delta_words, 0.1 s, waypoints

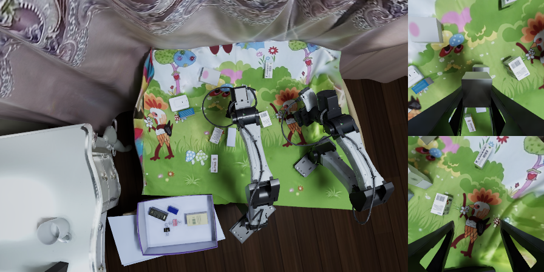R 393 1154 208, -29 88 39, 81 1 58, 81. L 142 1152 196, 6 97 25, 96 2 -29, 37. Camera 1288, 0 100 8, 100 0 0

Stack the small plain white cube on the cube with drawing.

R down 1 tipaway 0 open 1 L right 9 down 25 tipnear 2 cw 1 tipright 1 close 6
